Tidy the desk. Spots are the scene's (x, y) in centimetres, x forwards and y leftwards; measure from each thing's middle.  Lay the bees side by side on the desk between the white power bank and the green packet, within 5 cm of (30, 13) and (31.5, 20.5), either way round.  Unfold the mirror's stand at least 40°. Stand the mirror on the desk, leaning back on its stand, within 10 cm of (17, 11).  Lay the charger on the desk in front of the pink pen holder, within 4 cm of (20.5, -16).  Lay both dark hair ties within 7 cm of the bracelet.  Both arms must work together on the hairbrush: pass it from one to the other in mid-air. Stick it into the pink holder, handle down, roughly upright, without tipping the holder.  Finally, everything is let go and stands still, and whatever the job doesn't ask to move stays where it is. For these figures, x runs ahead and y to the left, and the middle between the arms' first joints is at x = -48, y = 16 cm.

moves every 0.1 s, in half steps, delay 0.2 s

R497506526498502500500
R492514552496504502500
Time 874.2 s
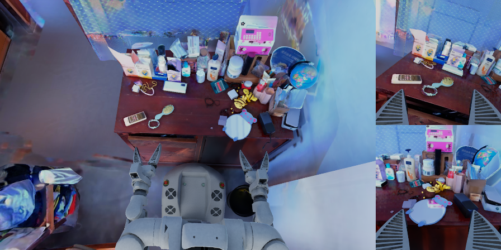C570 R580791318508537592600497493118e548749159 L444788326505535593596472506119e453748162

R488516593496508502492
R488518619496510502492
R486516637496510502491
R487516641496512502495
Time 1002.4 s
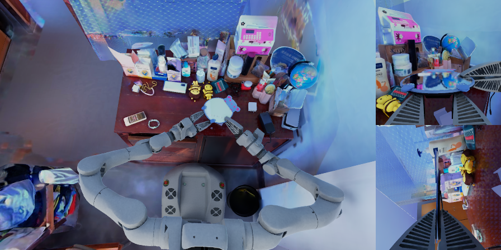C570 R546792365431495572482598489006e631738247 L527793371583521552553500415052e399726291

L500500500500500500490
L498500500500500500495
L498500500500500500495
L498500500500500500495
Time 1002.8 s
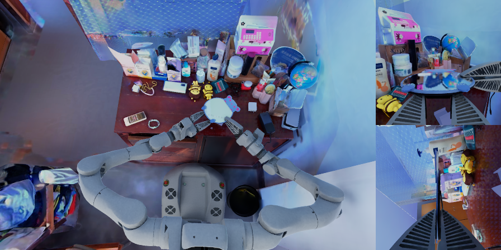C570 R546792365431495572482598489006e631738247 L527793371583521552553500415047e399726291

L500500500500500500505
L500500502
hold
L500520502504500492500
L500538502509500486500
L504552502509498484500
L508560502507498484500
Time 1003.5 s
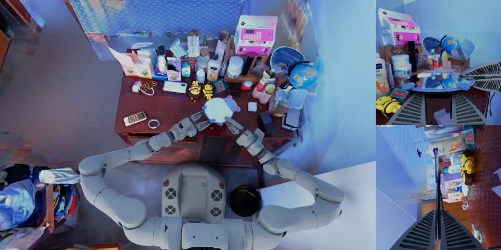C570 R546792365431495572482598489006e631738247 L528794372584517552552500415047e401729291

R496498498 L514558505509500484500
R496498498 L518556507509500484500
R496498498 L520550507507498486500
R496498498 L520544507505498486500
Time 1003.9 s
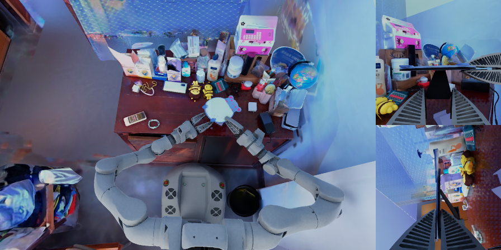C570 R547792365431496573482598489006e631738247 L530803373585502552552500415047e411744293

R496498498 L512528503502498492500
R496500498 L506514500
L500504500
L498504500
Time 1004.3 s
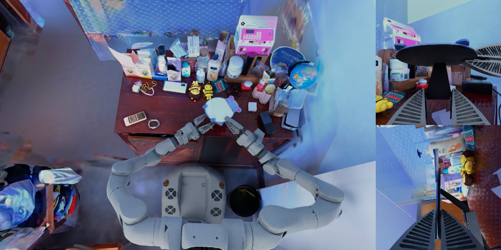C570 R547792365431496573482598489006e631738247 L533809375585494552553500415047e423756293

L498504500
L500504500
L500504500
L498504500
L498504500
L498504500
L500504500
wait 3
L500502500500500500517
L498502500500500500517
L500500498500500500510
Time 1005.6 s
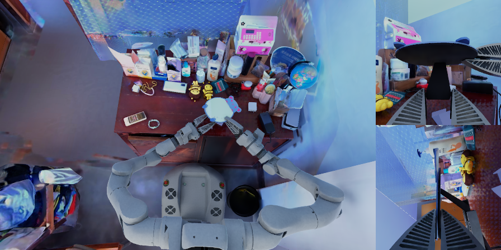C570 R546792365431496572482598489006e631738247 L533809375585494553553499415049e423756293

hold
hold
hold
L481502485
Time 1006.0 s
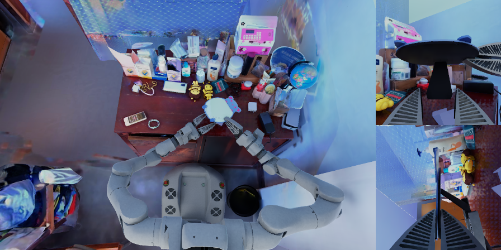C570 R546792365431495572482598489006e631738247 L533809375584494553553499415062e423756292

L461502474
L434502457
L415498446
L401490441
L395480441
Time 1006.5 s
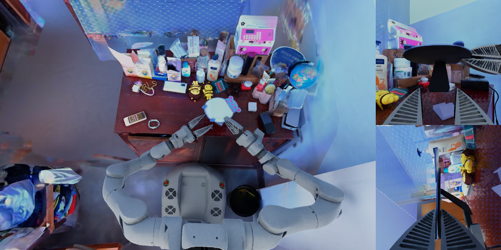C570 R546792365431495572482598489006e631738247 L524810369585494553553499415062e416754289

R494504504506498490495 L403476448e425472445
R488508509513494479495 L416478452e437474447
R477510513524490467495 L438496457
R471514519532486458495 L459494470
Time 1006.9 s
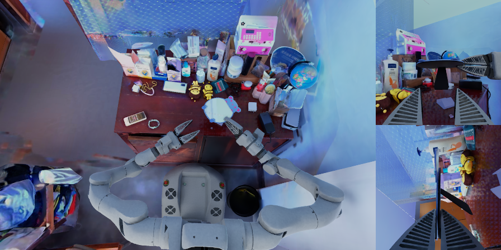C570 R545793365430497571486599491006e631738247 L504805359584493553554499416062e402749281

R469516523534486456495 L481492485
R469516525534486454495 L494496492
R467514524536484452495 L500498494
R469512525536484454495 L502498494
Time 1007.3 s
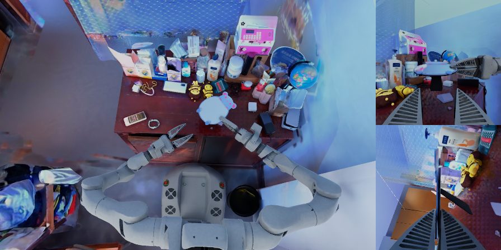C570 R540797367423504564515598513006e630738252 L497804355584494553553499416062e397746276

R469512527536486454495 L502498496
R469512525536486454495 L502498496
R469518523534486456495 L502498496
R471528521532486458495 L502498496
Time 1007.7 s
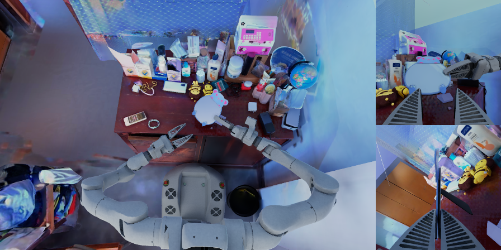C570 R533802371419516557544581540006e628738257 L497804355584494553553499416062e396746276

R483542517519492475495 L502498496
R494554510508498492495 Le498506490
R498550500 Le498506490
R496534494 L500510494
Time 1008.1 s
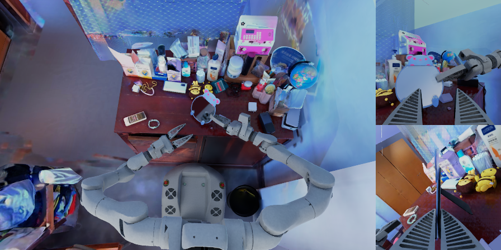C570 R529808375420524554556561556006e626739262 L497803355584494553553500415062e396746276

R498514496 L502508496
R498506498 L502504498
R500504498 L502504498
R500504498 L502504498
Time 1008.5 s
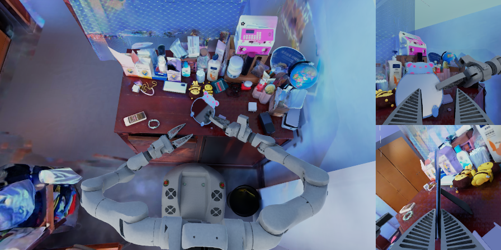C570 R529813375420525554556560557006e624742263 L497803354584493553553499415062e396747275

R500504498 L502504498
R500504498 L502504498
R500504498
hold
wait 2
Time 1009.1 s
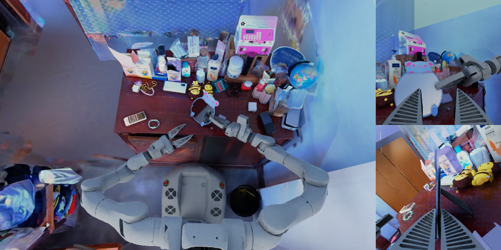C570 R529813375420524554556560557006e624742264 L497804354585494553553499415062e396747275

hold
R500502498500500500521
R500502498500500500521
R500502500500500500516
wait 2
R500496502
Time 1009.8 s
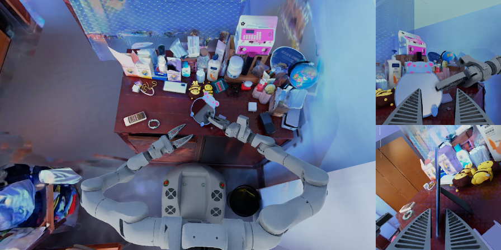C570 R529814374420525554556560556024e624742263 L497804354585494553553499415062e396747275

R500496502
R521490487
R545482472
R566462461
R576444456
R563448467
